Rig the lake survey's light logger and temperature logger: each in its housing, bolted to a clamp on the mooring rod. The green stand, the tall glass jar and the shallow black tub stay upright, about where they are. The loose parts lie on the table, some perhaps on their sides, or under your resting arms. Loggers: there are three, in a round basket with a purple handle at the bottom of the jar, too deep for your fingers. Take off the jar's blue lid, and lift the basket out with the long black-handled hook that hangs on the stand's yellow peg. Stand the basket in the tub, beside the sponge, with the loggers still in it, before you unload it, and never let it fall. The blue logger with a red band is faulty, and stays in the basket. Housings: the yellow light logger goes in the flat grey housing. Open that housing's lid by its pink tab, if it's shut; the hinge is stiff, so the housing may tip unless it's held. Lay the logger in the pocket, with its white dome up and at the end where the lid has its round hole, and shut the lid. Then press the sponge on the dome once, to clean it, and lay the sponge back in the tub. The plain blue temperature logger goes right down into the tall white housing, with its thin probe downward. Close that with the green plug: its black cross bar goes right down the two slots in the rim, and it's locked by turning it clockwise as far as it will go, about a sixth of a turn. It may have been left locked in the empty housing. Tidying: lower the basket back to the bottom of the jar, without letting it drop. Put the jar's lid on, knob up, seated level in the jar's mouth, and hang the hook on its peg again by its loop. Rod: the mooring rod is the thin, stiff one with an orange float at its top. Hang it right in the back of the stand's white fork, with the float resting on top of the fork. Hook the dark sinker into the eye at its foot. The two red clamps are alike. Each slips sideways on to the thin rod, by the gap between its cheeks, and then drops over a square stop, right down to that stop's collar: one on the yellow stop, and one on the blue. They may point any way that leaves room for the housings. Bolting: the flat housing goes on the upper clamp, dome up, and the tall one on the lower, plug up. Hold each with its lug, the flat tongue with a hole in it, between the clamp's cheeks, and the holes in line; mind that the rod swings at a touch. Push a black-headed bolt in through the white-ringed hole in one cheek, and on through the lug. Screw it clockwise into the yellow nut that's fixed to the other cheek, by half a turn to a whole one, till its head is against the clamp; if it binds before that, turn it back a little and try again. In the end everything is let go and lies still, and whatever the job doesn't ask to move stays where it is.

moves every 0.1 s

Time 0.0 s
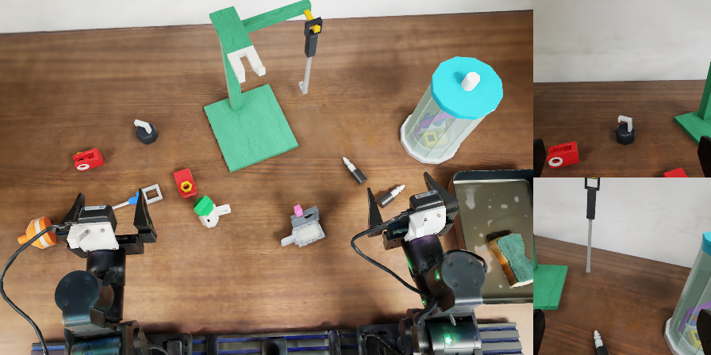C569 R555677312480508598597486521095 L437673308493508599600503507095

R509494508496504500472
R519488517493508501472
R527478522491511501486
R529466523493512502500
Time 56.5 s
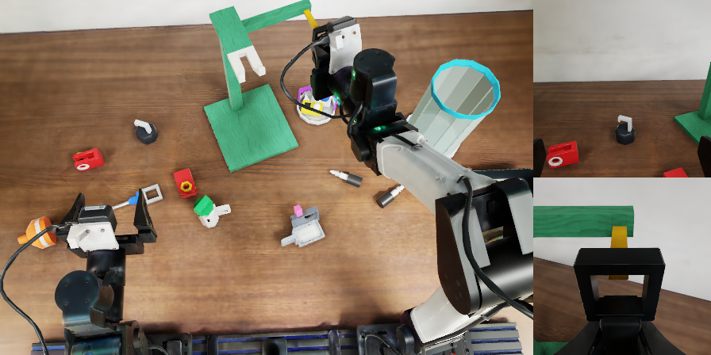C569 R524669377465526590593500537018 L437673308493508599600503507095

R500502499
hold
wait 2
R499500503
R497501506
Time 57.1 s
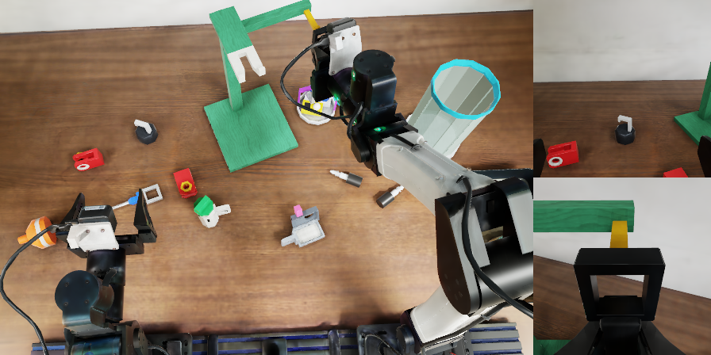C569 R525670377465527590593500537018 L437673308493508599600503507095

R496500510
R494495513
R493487515503500501490
R493481516504500502490
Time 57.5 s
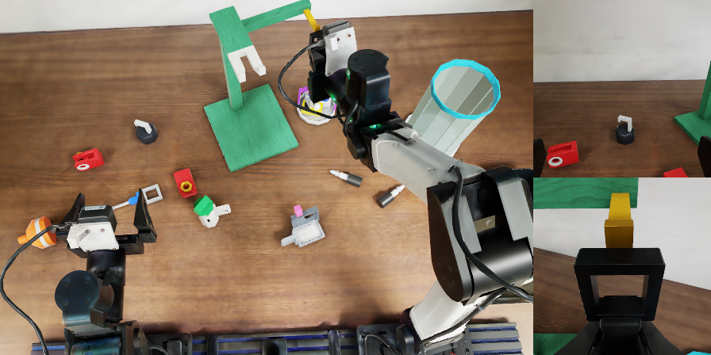C569 R524674378465530589593501537018 L437673308493508599600503507095

R494481515504500502490
R494482515504500501490
R494482515504500501490
R494483515504500502490
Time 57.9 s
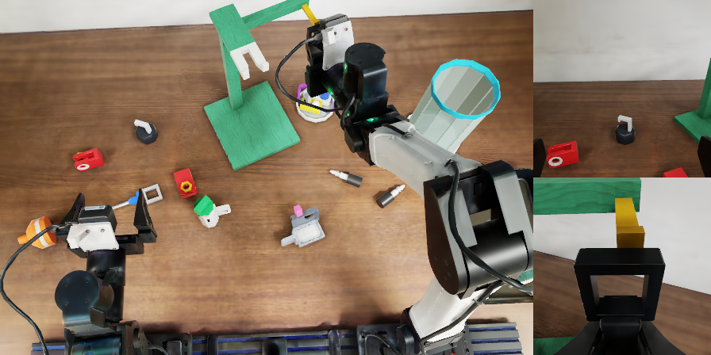C569 R523674381465530589593501537018 L437673308493508599600503507095

R496483513504501502490
R497484510504501501490
R497485508504501501490
R498485508504501501490
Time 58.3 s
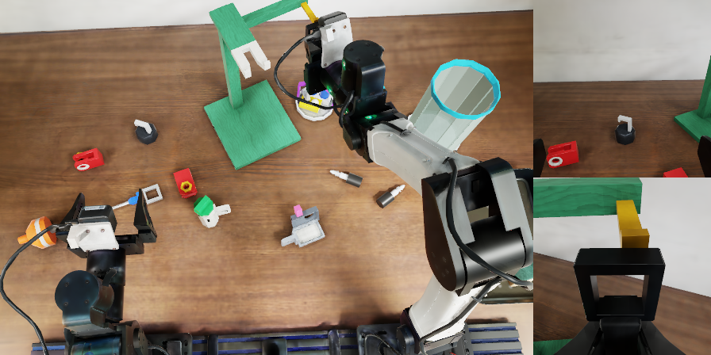C569 R522674382465530589593500537018 L437673308493508599600503507095

R498485508504500501490
R498485508504500502490
R498485506503500501490
R499487504503500501490
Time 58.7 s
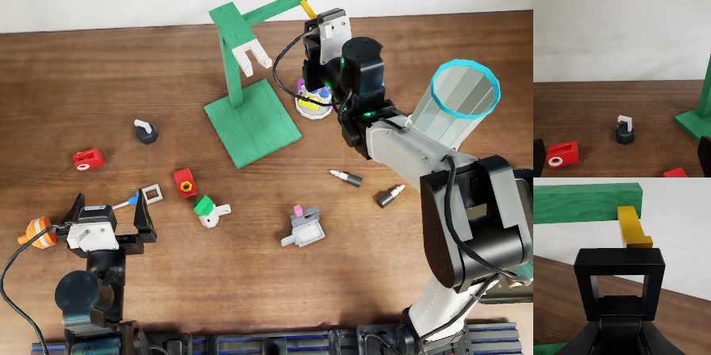C569 R522672383465529589593500537018 L437673308493508599600503507095

R500488503503500501490
R500492502
R500494501
R500495501
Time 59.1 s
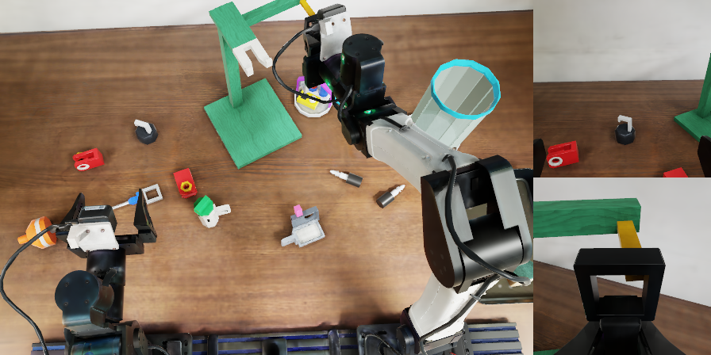C569 R521670384465527590593500537018 L437673308493508599600503507095

R500497500
hold
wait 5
R503501492
R506501486
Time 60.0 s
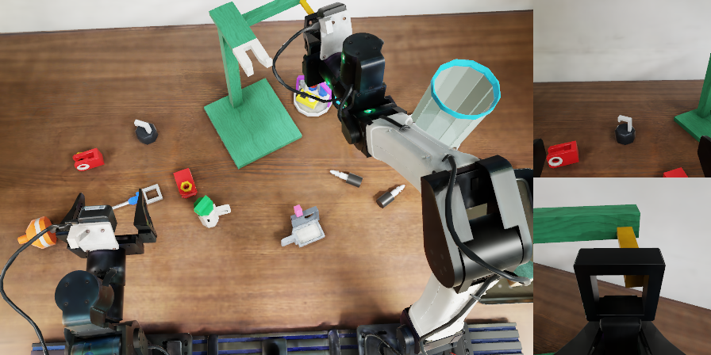C569 R521670384465526590593500537018 L437673308493508599600503507095

R509502480
R511502476
R510501481
R507500485499508500490
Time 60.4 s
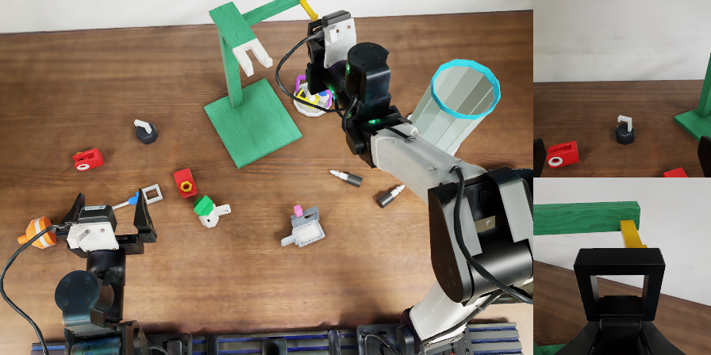C569 R523669380465525590593500536018 L437673308493508599600503507095

R507499487498515500490
R508498487498521501490
R510496488498525502490
R516498489498528502490
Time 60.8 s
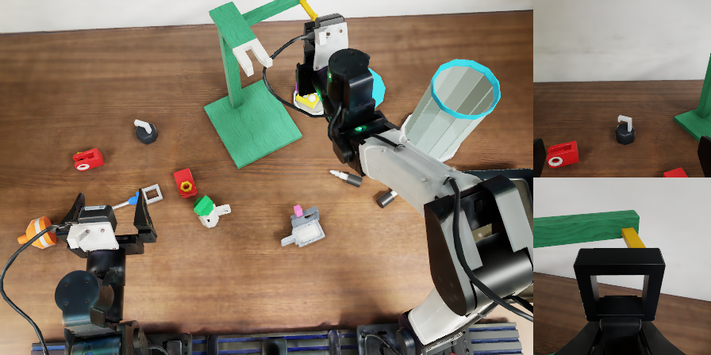C569 R521667378479525594598500522018 L437673308493508599600503507095

R519498490498530501490
R520493491500530502490
R519487492501530502490
R517486495502523502490
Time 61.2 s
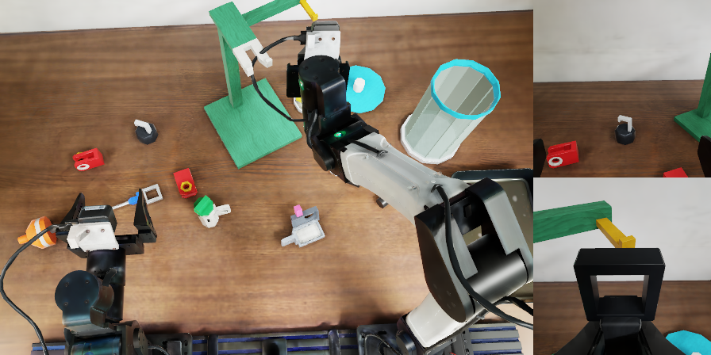C569 R523666375503527596600499498018 L437673308493508599600503507095

R515491496502516502490
R513498497501510501490
R509501498500506501490
R506502498499504501490
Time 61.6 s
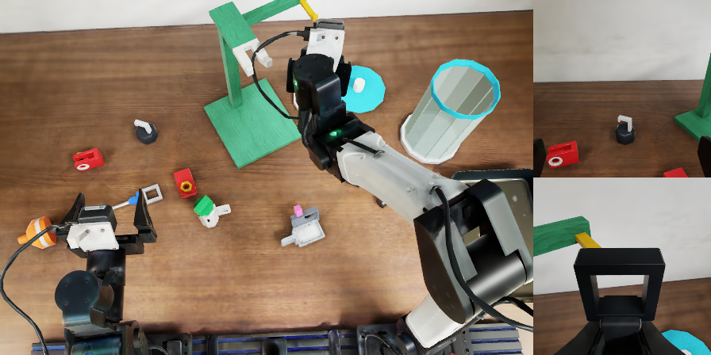C569 R526665375511525596599500489018 L437673308493508599600503507095

R504502498499503500490
R503501498
R501500499
R500500499
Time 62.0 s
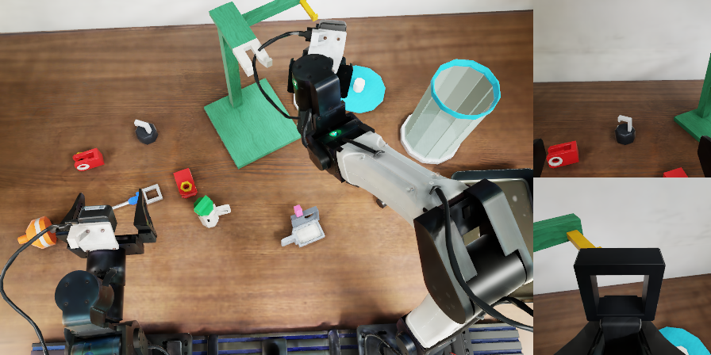C569 R527665374513526596599500486018 L437673308493508599600503507095

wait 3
R501498502
R502497503
R502496508
R503496512
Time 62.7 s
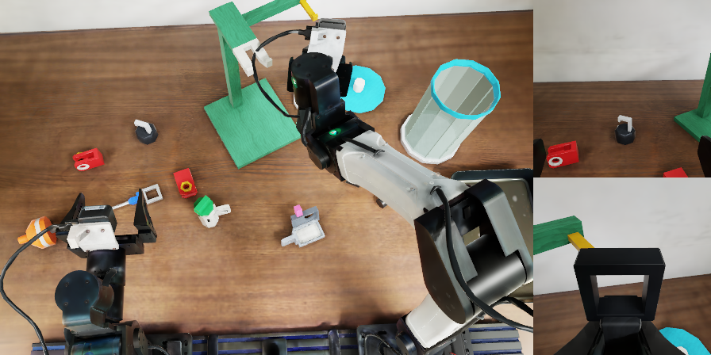C569 R526664375513525596599500486018 L437673308493508599600503507095

R503499510
R503505511
R504510512
R504510513
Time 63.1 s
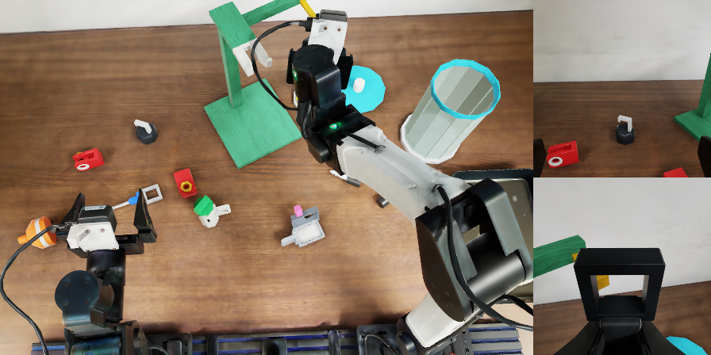C569 R526661377513524596599502486018 L437673308493508599600503507095

R504511514
R504511514
R505511514
R505511511
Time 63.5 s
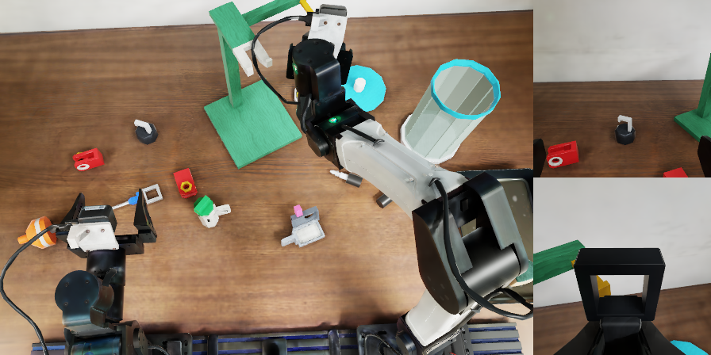C569 R526661379513524596599502486018 L437673308493508599600503507095

R504511509
R504511507
R504511507
R504511507
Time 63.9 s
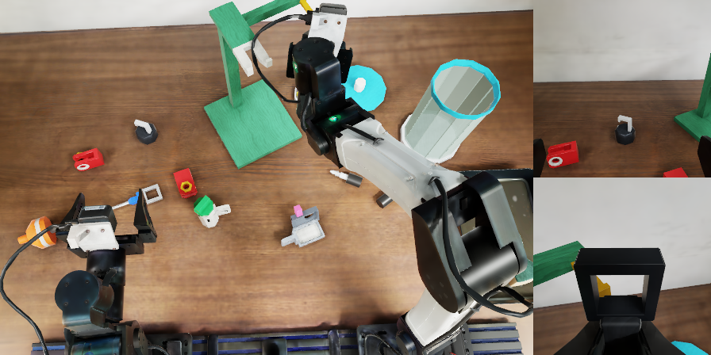C569 R526661380513524596599502487018 L437673308493508599600503507095

R505511507
R504510505
R503506503
R499502501
